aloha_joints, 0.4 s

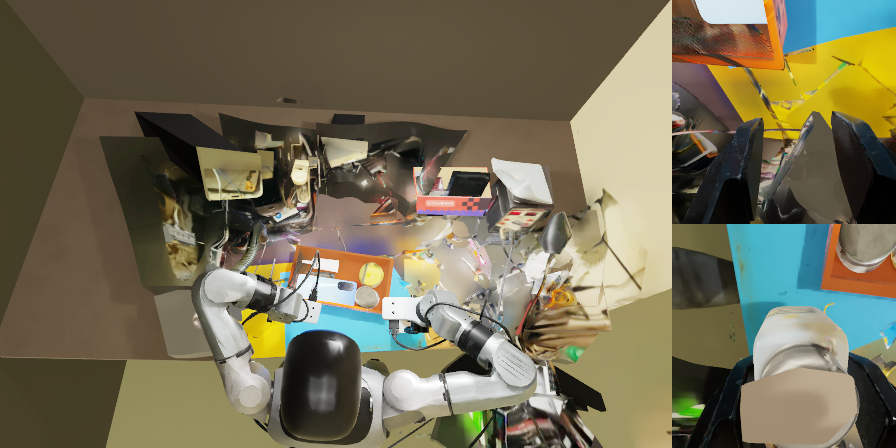R joints -80 -97 84 -41 40 36 49, 187 -172 120, 1 24 -97, 100 0 0, 45. L joints -121 48 -114 -42 -95 70 14, 216 135 101, 28 20 -94, -95 19 -24, 35. Camera -12 -14 1113, 40 2 -92, 5 -100 0
[-2.110, 0.831, -1.987, -0.735, -1.666, 1.214, 0.251, 0.42, -1.401, -1.692, 1.467, -0.719, 0.705, 0.633, 0.848, 0.55]

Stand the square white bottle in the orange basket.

[-2.109, 0.835, -1.994, -0.733, -1.641, 1.212, 0.219, 0.42, -1.483, -1.545, 1.410, -0.659, 0.803, 0.783, 0.853, 0.43]
